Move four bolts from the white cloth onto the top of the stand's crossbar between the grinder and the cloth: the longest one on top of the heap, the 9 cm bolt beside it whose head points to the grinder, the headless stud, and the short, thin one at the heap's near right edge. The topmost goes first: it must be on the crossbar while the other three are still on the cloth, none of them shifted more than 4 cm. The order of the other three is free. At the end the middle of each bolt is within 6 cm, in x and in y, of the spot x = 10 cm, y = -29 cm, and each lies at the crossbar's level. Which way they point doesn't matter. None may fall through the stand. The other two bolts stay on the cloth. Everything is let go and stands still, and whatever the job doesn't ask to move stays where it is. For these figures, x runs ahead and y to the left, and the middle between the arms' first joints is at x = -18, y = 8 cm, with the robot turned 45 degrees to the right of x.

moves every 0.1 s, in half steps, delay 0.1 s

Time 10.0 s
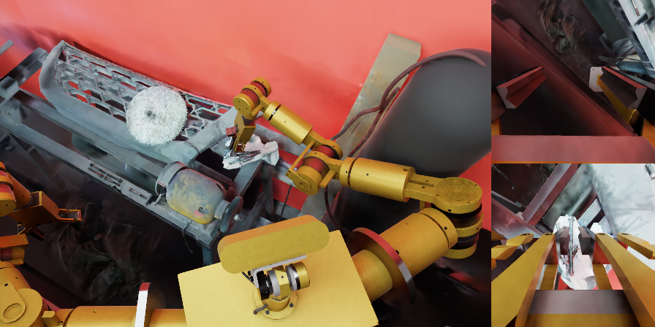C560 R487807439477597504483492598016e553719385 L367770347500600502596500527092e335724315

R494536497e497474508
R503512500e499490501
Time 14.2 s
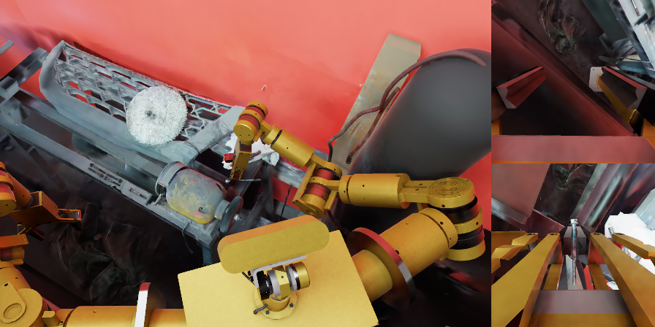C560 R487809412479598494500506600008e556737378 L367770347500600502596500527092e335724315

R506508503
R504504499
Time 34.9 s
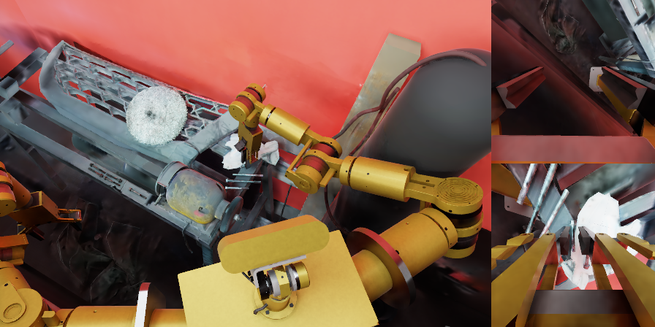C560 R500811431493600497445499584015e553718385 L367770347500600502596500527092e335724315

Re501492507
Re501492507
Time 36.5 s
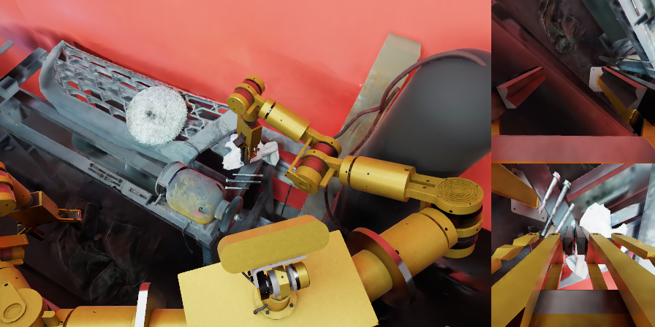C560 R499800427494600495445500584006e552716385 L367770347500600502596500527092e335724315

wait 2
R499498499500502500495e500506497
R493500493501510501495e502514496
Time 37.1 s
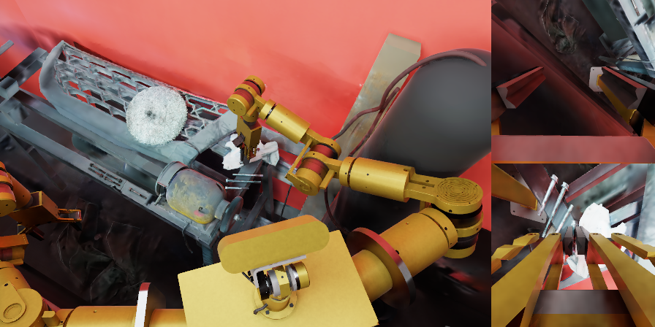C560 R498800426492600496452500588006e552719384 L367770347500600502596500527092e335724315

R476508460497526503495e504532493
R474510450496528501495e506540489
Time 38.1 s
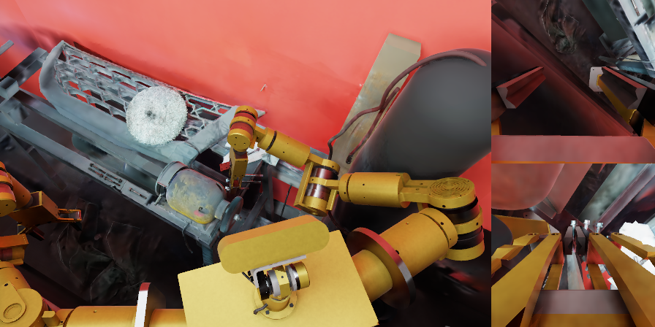C560 R488803400488599492485507599006e555734379 L367770347500600502596500527092e335724315

hold
hold
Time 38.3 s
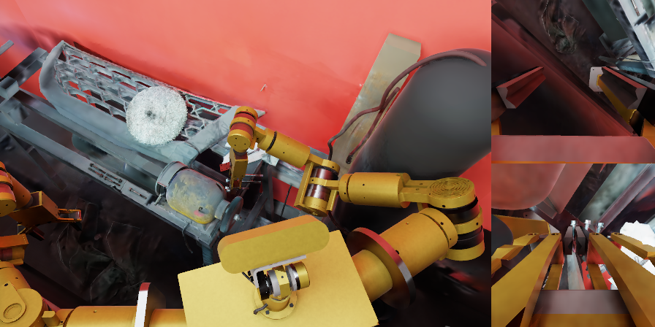C560 R488804400488599491485507599006e555735379 L367770347500600502596500527092e335724315

hold
R501514499e501506499
R503540500e506518492
R503546500e506520489
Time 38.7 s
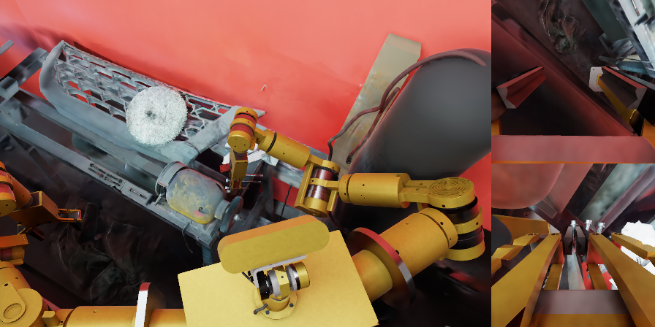C560 R488806400487599492485506599006e555736378 L367770347500600502596500527092e335724315

R504526496e502510493
R502506496
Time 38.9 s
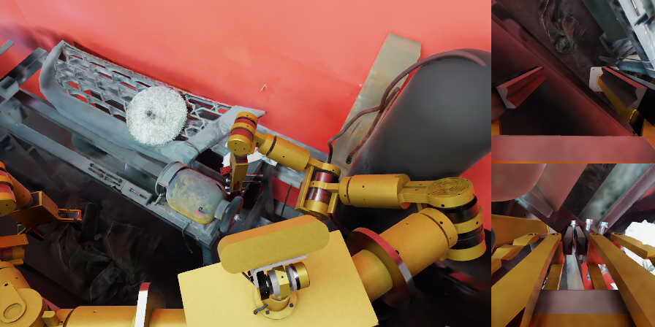C560 R489810400488599492485506599006e556737377 L367770347500600502596500527092e335724315

hold
hold
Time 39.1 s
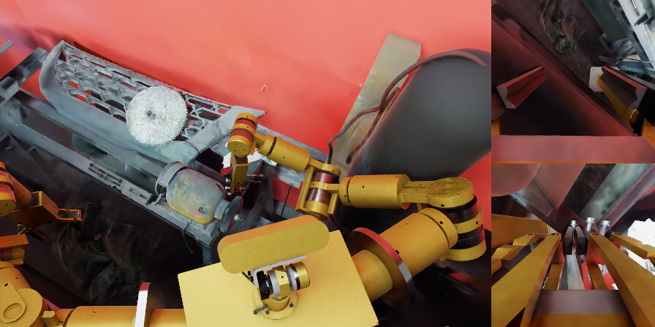C560 R489810400488599492485507599006e556738377 L367770347500600502596500527092e335724315

hold
R500500500500500500514
R500500500500500500507
hold
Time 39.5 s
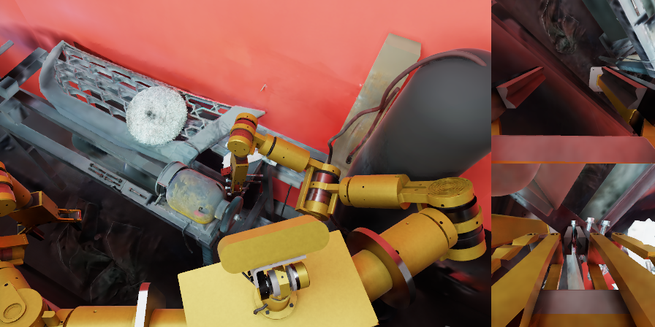C560 R489810400488599492485507599014e556738377 L367770347500600502596500527092e335724315

hold
hold
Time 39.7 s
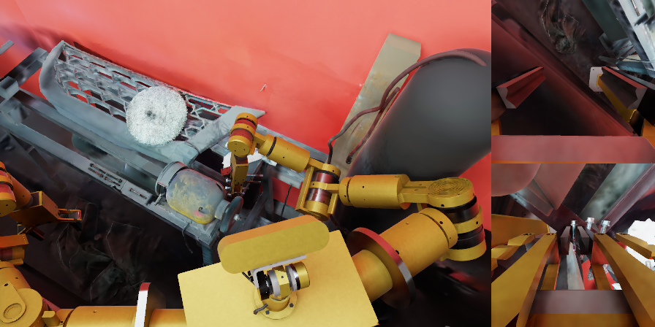C560 R489810400488599492485507599013e556738377 L367770347500600502596500527092e335724315

hold
R500480500
R499458501
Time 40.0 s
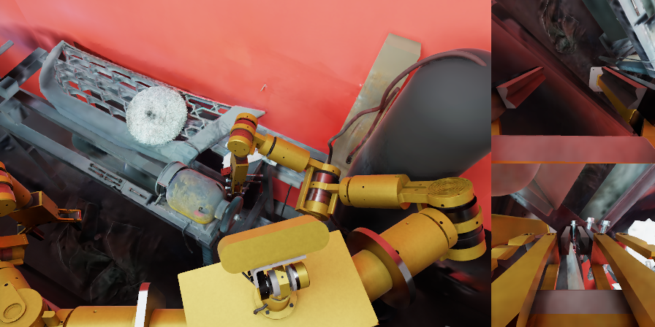C560 R490809399489599491485507599013e555737378 L367770347500600502596500527092e335724315

R501444513
R508438523
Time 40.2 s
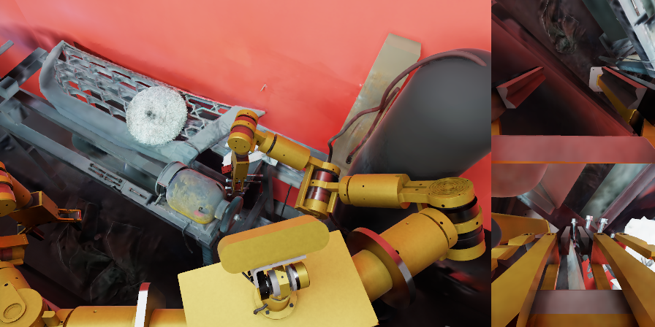C560 R490804400489599491485507599013e555735379 L367770347500600502596500527092e335724315

R507462519
R498488507
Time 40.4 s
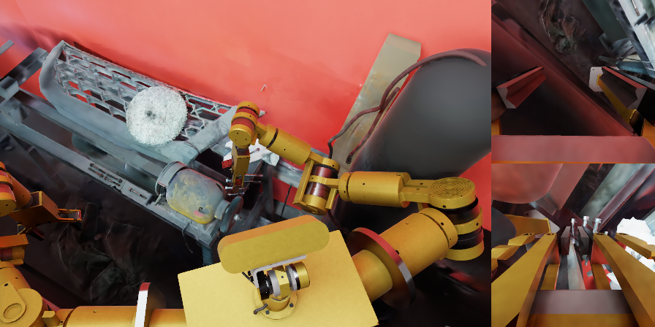C560 R490798402488599492485506599013e554732380 L367770347500600502596500527092e335724315

hold
hold
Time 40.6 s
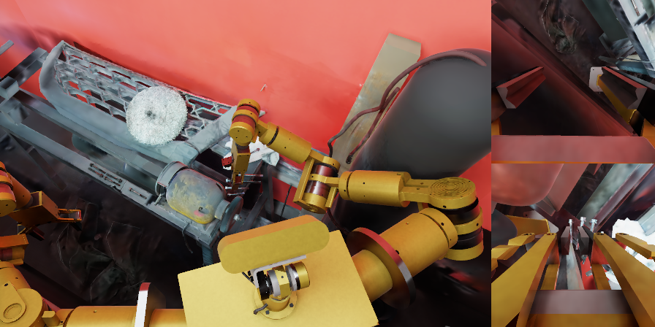C560 R490798402488599492485506599013e554732380 L367770347500600502596500527092e335724315

R507472513500500500540
R515444527500500500540
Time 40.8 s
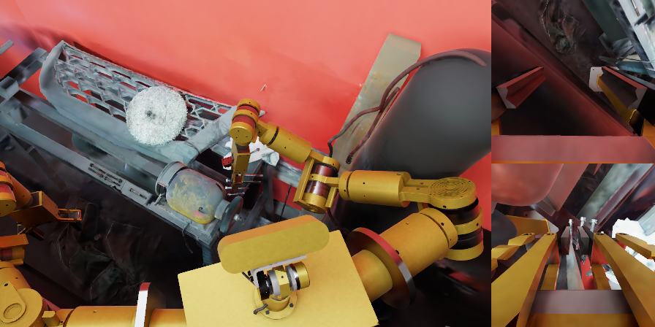C560 R491797402489599491485508599024e554731381 L367770347500600502596500527092e335724315

R513436534500500500540
R513440531500500500521
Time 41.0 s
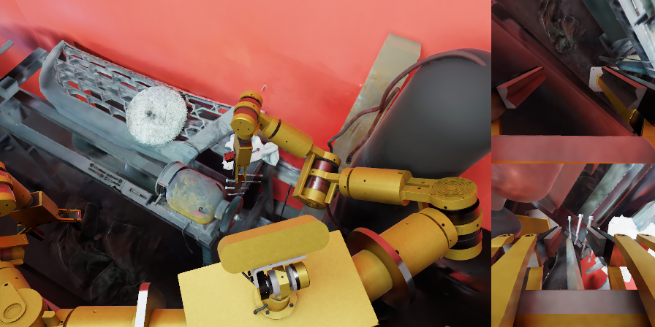C560 R492790406488599491484507599055e554727383 L367770347500600502596500527092e335724315

R511452526501502501509
R507462521
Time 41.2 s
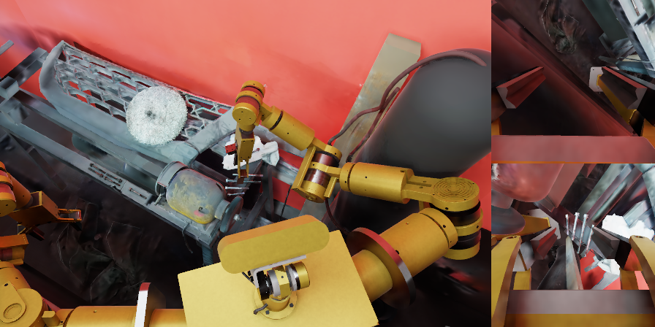C560 R494786408489599491485507599063e554723385 L367770347500600502596500527092e335724315

R505480511
R500492506e505492511
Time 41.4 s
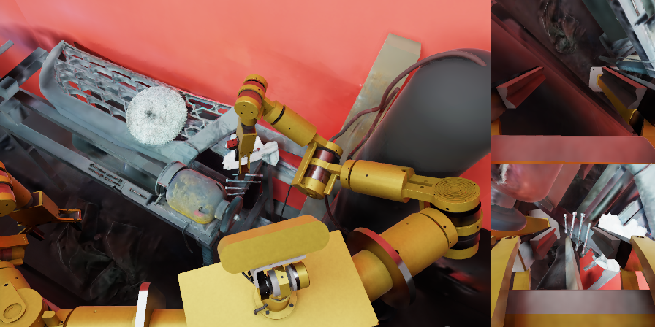C560 R494782410488599492485507599063e555722386 L367770347500600502596500527092e335724315

Re505496509
R503498503
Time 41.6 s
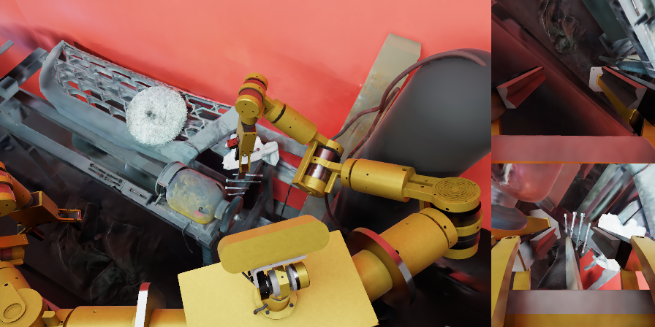C560 R494783409488599491485508599063e555721387 L367770347500600502596500527092e335724315

hold
hold
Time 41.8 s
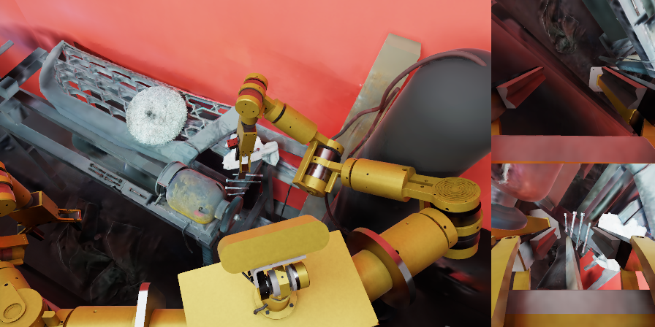C560 R494783409488599491485507599063e555721387 L367770347500600502596500527092e335724315

hold
hold
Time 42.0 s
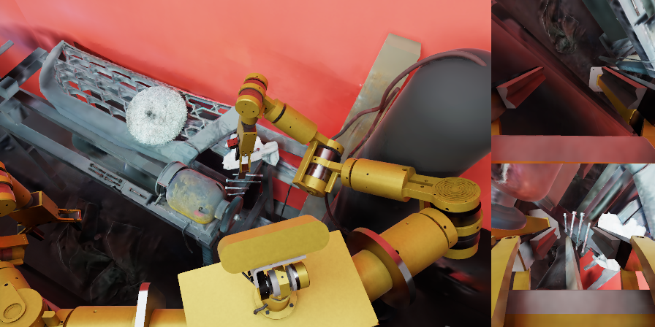C560 R494783409488599491485507599063e555721387 L367770347500600502596500527092e335724315

hold
hold
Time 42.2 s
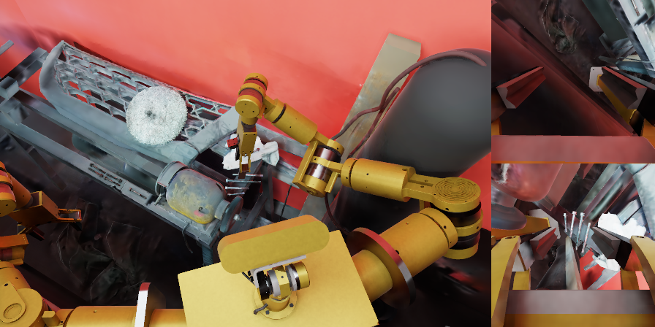C560 R494783409488599491485507599063e555721387 L367770347500600502596500527092e335724315

hold
hold
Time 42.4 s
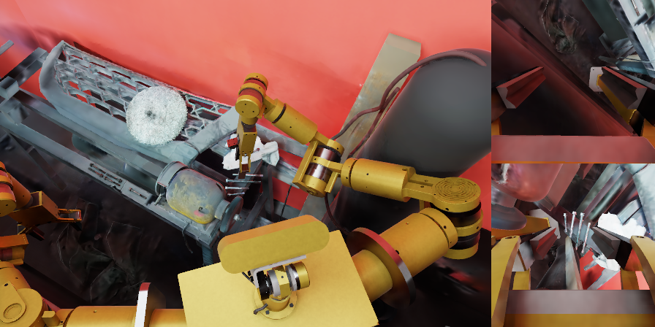C560 R494783410488599491485507599063e555721387 L367770347500600502596500527092e335724315

hold
hold
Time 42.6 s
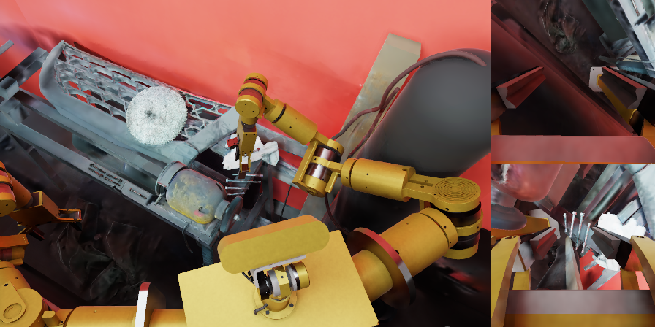C560 R494783410488599491485507599063e555721387 L367770347500600502596500527092e335724315

hold
hold
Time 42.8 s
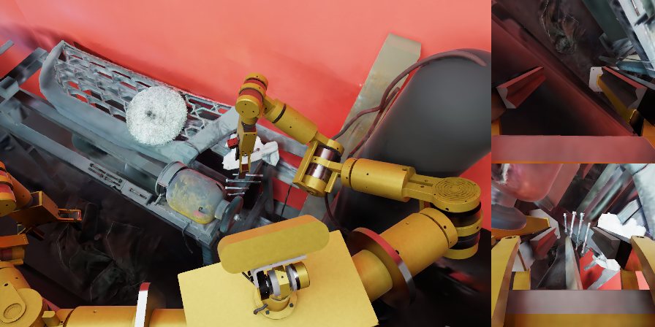C560 R494783410488599491485507599063e555721387 L367770347500600502596500527092e335724315

hold
hold
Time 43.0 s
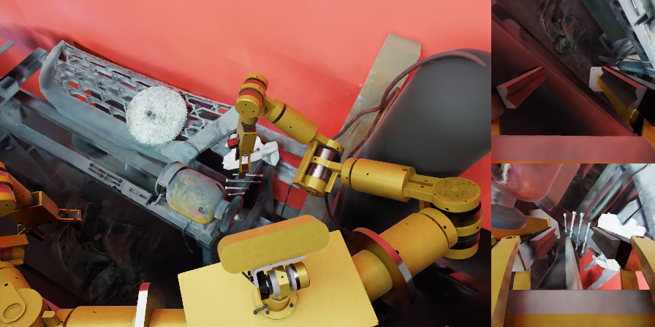C560 R494783410488599491485507599063e555721387 L367770347500600502596500527092e335724315

done
